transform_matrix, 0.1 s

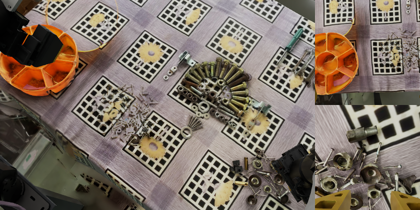R 412 -260 63, 6 1 -100, -39 -92 -3, 34. L 269 272 311, 47 0 -88, -2 -100 -1, 94. Camera 154 -91 749, 29 23 -93, 61 -79 0
right matrix: 0.917 -0.394 0.060 0.412 -0.395 -0.919 0.006 -0.260 0.053 -0.029 -0.998 0.063; gripper: 0.034
left matrix: 0.883 -0.018 0.469 0.269 -0.021 -1.000 0.001 0.272 0.469 -0.010 -0.883 0.311; gripper: 0.094

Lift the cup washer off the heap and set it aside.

right matrix: 0.915 -0.395 0.080 0.419 -0.397 -0.918 0.003 -0.258 0.072 -0.034 -0.997 0.064
